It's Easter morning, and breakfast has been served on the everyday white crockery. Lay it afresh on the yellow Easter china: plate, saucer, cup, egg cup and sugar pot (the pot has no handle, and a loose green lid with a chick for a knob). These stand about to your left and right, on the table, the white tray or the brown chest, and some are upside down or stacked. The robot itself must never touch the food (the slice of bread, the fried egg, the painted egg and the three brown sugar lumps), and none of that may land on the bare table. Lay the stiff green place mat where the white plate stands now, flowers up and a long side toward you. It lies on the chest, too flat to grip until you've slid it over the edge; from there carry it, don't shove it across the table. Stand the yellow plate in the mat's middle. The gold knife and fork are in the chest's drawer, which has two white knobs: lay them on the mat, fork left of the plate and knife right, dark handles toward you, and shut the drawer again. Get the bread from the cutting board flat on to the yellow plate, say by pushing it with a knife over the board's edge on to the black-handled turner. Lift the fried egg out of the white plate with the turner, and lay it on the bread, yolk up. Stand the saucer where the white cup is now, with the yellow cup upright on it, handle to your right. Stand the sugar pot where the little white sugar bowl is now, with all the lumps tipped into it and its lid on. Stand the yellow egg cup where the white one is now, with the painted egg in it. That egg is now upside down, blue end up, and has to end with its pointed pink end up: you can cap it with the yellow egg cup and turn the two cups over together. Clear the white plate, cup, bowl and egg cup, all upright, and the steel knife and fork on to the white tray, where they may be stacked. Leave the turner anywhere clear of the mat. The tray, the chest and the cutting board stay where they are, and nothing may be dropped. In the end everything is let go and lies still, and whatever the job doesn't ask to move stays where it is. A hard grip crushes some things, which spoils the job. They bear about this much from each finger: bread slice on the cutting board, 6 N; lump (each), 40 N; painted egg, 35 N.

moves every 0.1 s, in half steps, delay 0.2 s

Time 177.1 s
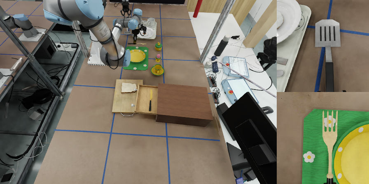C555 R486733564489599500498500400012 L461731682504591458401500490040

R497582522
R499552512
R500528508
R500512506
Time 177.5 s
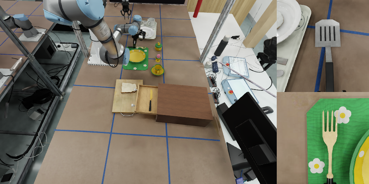C555 R485746568489599501495500400012 L461731682504591458401500490040

R500504504
R500500504
R500498504
R500496504
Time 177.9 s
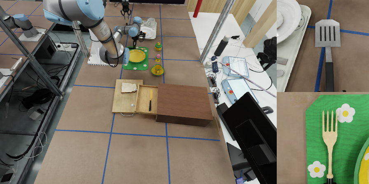C555 R485749568489599501495500400012 L461731682504591458401500490040

R500496504
hold
hold
hold
hold
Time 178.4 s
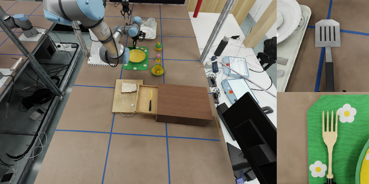C555 R485748569490599501495501400012 L461731682504591458401500490040

hold
R500500498500500500516
R500500498500500500516
R500500498500500500516
R500500498500500500516
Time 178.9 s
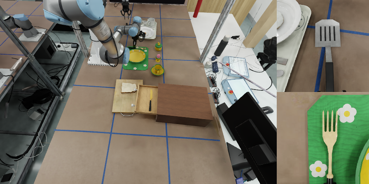C555 R485748569490599501495501400012 L461731682504591458401500490040

R502484498500500500512
R504466498
R511428485500498500500
R518394473500494500500
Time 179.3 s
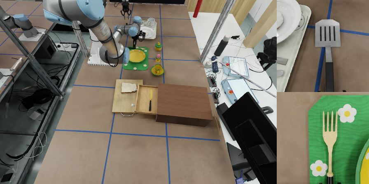C555 R485747569490599501495501400028 L461731682504591458401500490040

R527398418500484500500
R532412368500472500500
R535434324500462498500
R538450295502456498500
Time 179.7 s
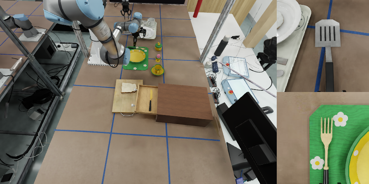C555 R487735564490599501499501400028 L461731682504591458401500490040

R537460281502452498500
R539466275502452498500
R538468273502450498500
R538468271502450498500
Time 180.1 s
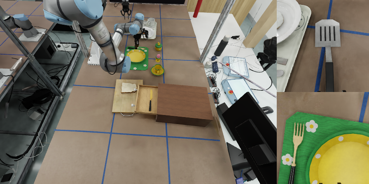C555 R492729540490600500518502402028 L461731682504591458401500490040

R538468271502450498505
R538468271502450498505
R536468271502450496506
R536468271504450496506
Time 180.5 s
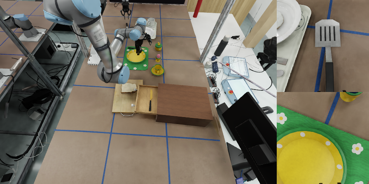C555 R496726513492600499538502407028 L461731682504591458401500490040

R536468271504450496500
R536468271504450498500
R536468271502450498500
R536468271502450498500
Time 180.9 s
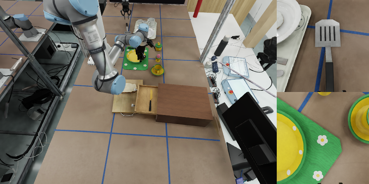C555 R501722485493600499556503417033 L461731682504591458401500490040

R536468273502450498500
R536468273504450498500
R536468273504450498500
R536468273504450496500
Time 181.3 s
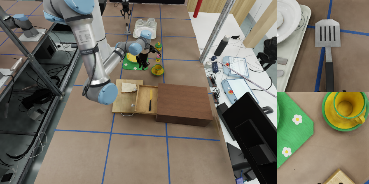C555 R505718458495600498573503431033 L461731682504591458401500490040

R536468273504450496500
R536468273504450496500
R536468273502450498500
R536470273502450498500
